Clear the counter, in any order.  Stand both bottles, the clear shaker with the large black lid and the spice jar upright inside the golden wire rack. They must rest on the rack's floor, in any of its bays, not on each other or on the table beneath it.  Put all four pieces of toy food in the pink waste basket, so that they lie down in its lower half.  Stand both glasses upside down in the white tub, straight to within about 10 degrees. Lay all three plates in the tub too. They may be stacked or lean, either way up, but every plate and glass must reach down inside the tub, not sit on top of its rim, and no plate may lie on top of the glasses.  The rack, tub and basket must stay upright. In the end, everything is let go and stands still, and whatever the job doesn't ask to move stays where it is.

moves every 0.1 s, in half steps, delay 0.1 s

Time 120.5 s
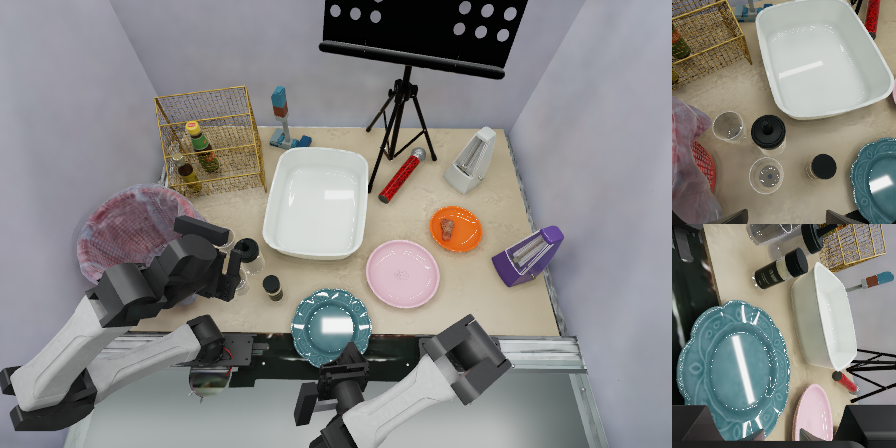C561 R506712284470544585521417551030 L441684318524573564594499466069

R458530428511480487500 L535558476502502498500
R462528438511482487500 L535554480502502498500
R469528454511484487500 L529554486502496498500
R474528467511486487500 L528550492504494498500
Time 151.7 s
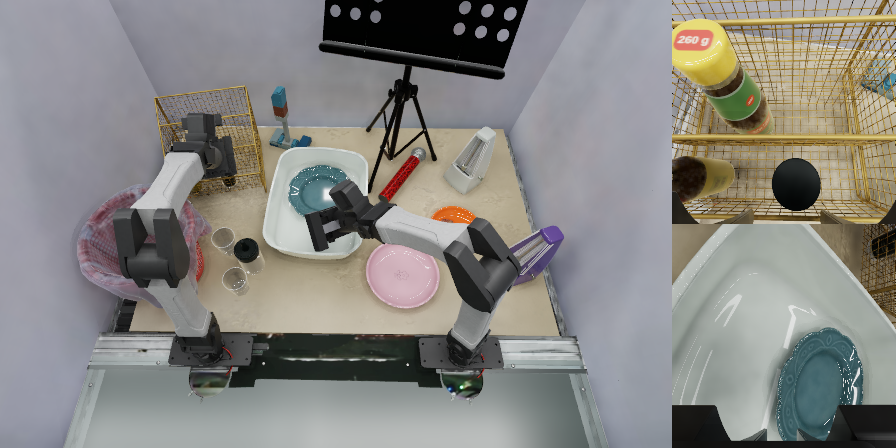C561 R499716373447575540474441576026 L419705402486577562598502520059

R493442448504528496500 L540406438524504499500
R503462444504534492500 L540430428518502499482
R509468441506540492500 L538442424518502499482
R509468441508542492500 L536444424518502499495
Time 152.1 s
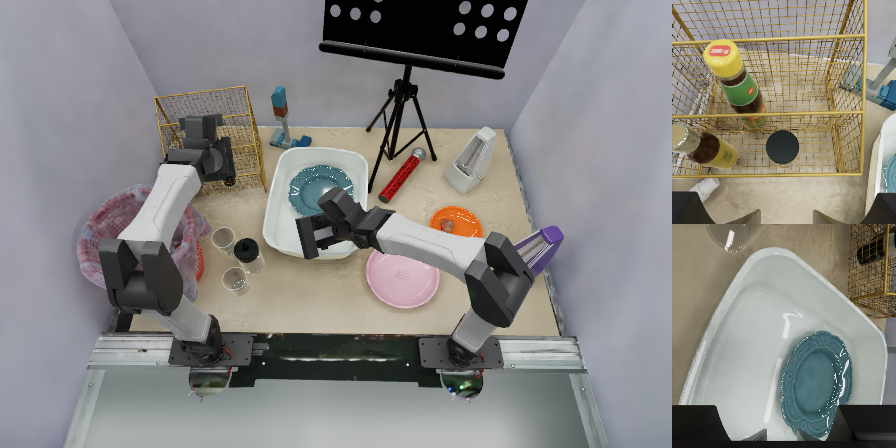C561 R498707363454576546479441578026 L425695392487573567599502517041

R513470439510544495500 L536444422520502497505
R516474437512546497500 L533446420522500497500
R518476437512546497500 L533454420522500497500
R524486434514544497500 L531458420522500497500
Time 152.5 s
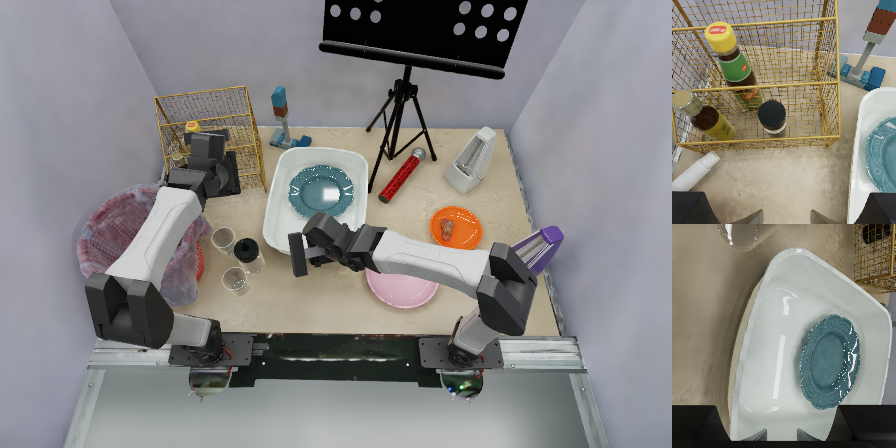C561 R499705352465577553487440579026 L430692381488571570599503515041

R524492434516544499500 L527464418520500497500
R526492434516544503500 L525466420520500495500
R532502434518542503505 L523470421522500495500
R536510434520542505505 L521472419522500493500
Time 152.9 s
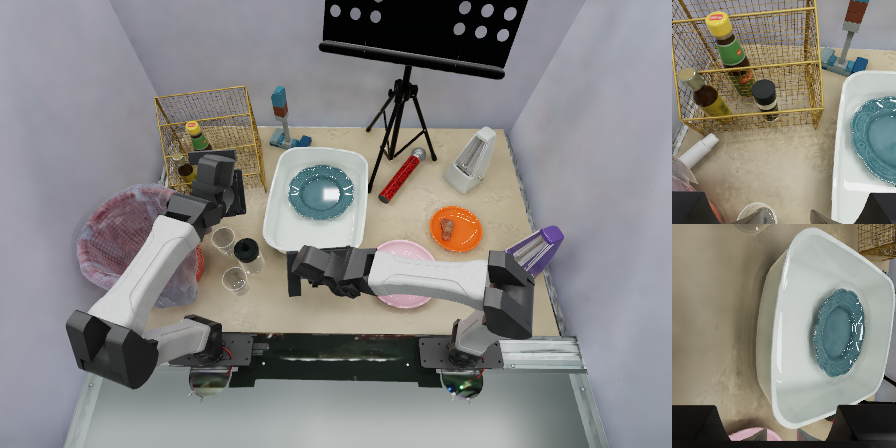C561 R503704338480576562500437577027 L436689366489567574599504512041

R540518436520540505500 L519476419520500493500
R544528437520538505500 L515480421522500493500
R545532441520536507500 L515484421524500491500
R543536445520532507500 L511488421522498491500
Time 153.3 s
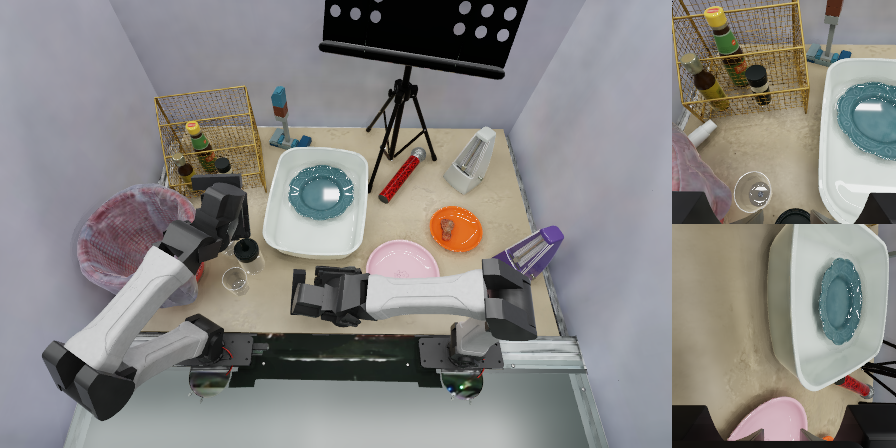C561 R509706328489572569511432572031 L440689354491564577600504508041

R545544447522530507500 L508492425523498489500
R547552447522528505500 L504496432523498487500
R544552455520526503500 L501498442523496485500
R540554466520524505500 L500504462521494481500
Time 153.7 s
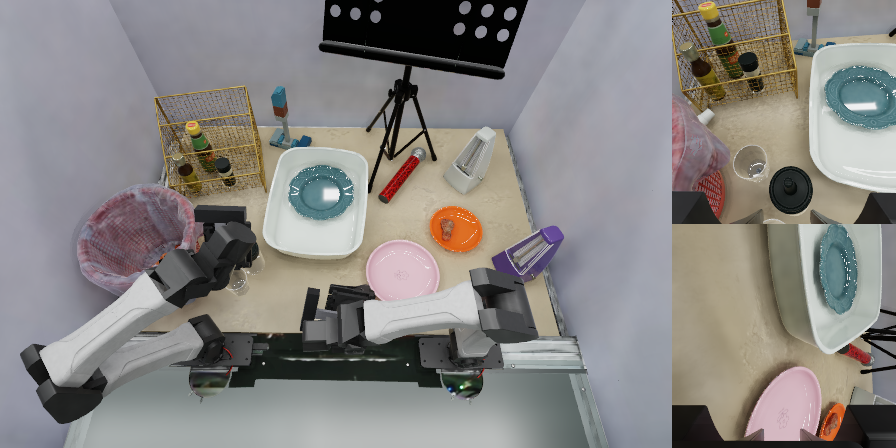C561 R517711318497566575521427565031 L442691339495560580600507501041

R535550476518520507500 L501508476521492479500
R533546480516516505500 L499512482517494481500
R529538484514512501500 L501510484515494483500
R518526491512508499500 L500502492511494483500
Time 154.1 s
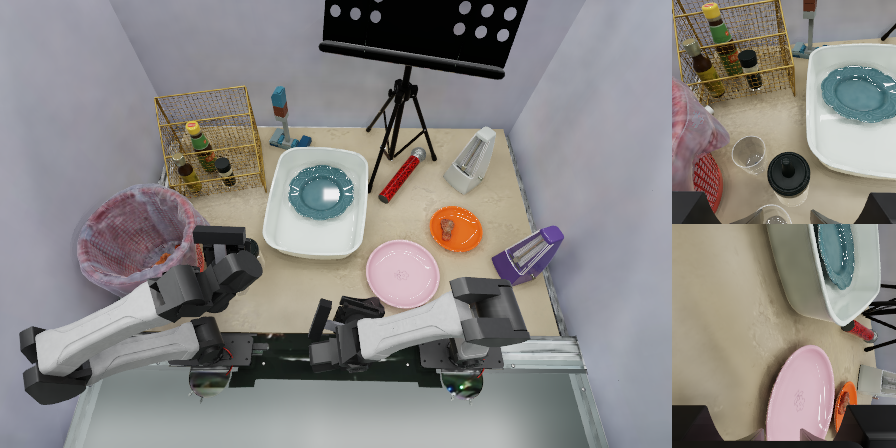C561 R523719313504561580531424557031 L442694333496554584600506500041

R514524499510504497500 L502500502509494481500
R514524505510502495500 L502502508507496482500
R514526507510500491500 L502504508505498486500
R510524507508498492500 L498506506503500490500
